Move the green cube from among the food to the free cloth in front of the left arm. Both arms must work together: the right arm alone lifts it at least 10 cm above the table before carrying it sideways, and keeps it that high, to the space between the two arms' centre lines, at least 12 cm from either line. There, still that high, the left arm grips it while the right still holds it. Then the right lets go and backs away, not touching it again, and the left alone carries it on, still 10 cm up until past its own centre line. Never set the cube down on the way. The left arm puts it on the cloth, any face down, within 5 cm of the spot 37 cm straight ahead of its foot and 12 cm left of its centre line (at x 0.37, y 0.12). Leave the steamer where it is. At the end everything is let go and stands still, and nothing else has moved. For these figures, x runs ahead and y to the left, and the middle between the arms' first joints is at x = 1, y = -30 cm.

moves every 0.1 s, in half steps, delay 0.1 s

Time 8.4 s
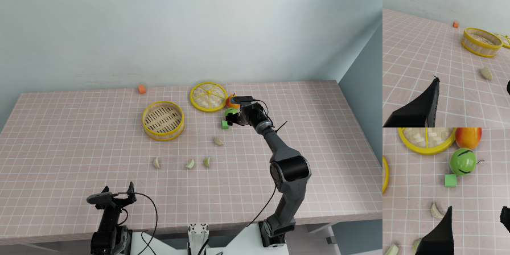C556 R549718404497591542600504499072 L425721330497536593598481510100

R475560548486500493500
R485542531490500495500
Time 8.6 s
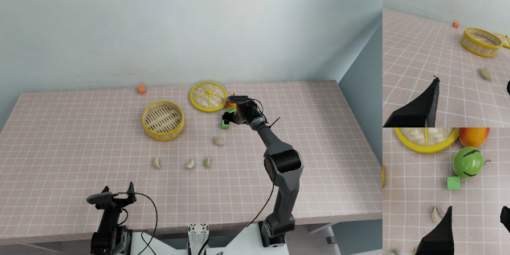C556 R547724409498593538600502499072 L425721330497536593598481510100

R487536525492500497500
R487532522495500497500
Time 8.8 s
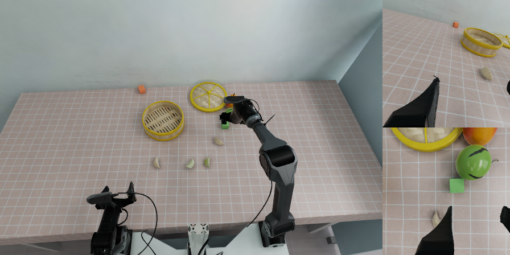C556 R546727410499593536600502499072 L425721330497536593598481510100

R486532523495500497500
R487528519
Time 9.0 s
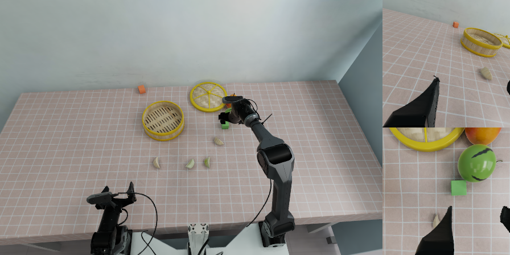C556 R545729412499594535600501499072 L425721330497536593598481510100

R492524515496500495500
R495520512
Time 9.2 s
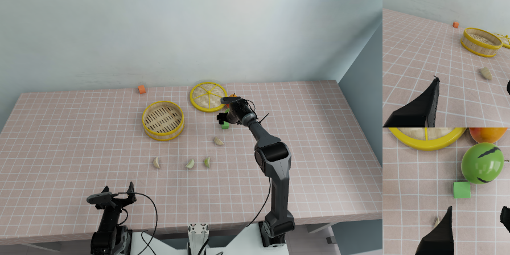C556 R544732413499594533600501499072 L425721330497536593598481510100

R496516511497500497500
R495514510
